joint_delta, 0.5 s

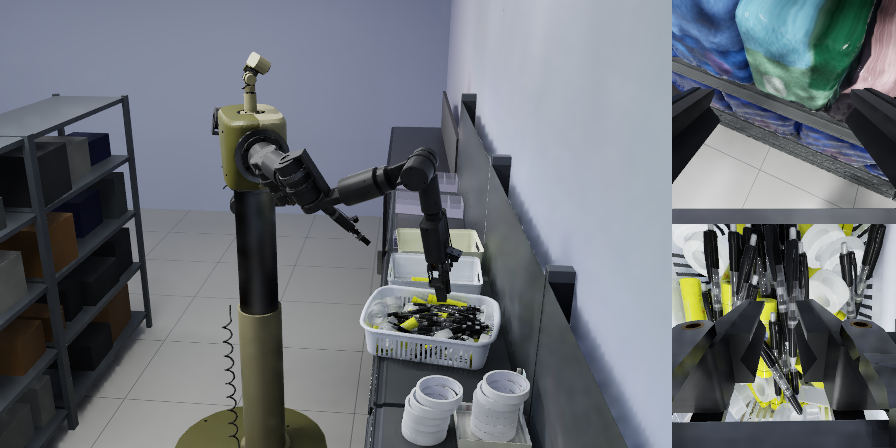R joints 31 5 0 -47 81 107 2, 365 -830 156, 22 6 -97, -62 -76 -19, 20. L joints -81 -90 104 -99 18 45 -21, 596 413 -206, 73 1 -69, 1 -100 0, 78. Torso joints 433. Base. Camera -282 -2134 849, 26 90 -34, 96 -28 0

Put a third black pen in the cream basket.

R460492483521535453482502 B500500500
